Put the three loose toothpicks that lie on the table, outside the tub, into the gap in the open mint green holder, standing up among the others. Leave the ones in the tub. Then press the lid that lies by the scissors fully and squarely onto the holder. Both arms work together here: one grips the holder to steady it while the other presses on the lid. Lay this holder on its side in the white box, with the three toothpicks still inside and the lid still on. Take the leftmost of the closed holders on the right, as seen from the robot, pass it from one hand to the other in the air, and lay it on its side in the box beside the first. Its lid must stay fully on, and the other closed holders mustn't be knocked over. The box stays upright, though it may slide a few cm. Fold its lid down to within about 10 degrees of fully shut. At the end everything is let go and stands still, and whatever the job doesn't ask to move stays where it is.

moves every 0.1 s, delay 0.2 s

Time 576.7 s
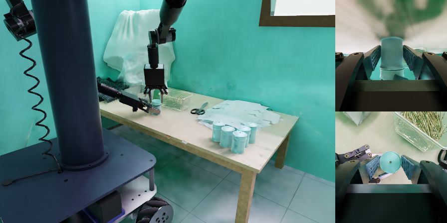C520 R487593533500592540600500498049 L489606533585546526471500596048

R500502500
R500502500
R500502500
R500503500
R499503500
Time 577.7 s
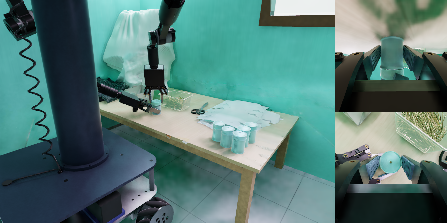C520 R487594534500592540600500499050 L489606534585546526470500595048

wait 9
R500501499500500500521
R500501499500500500521
R499501500500500500516
R500500500500500500505
hold
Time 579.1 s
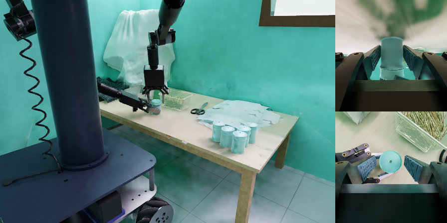C520 R487594534500592540600500499068 L489605534585546526471499596048

hold
hold
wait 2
R500491501
R500481501
R504476497499499499500
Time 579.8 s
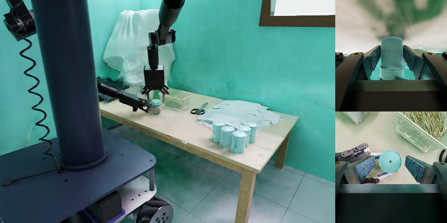C520 R486594533500592539600501499068 L489605534585546526471499596048

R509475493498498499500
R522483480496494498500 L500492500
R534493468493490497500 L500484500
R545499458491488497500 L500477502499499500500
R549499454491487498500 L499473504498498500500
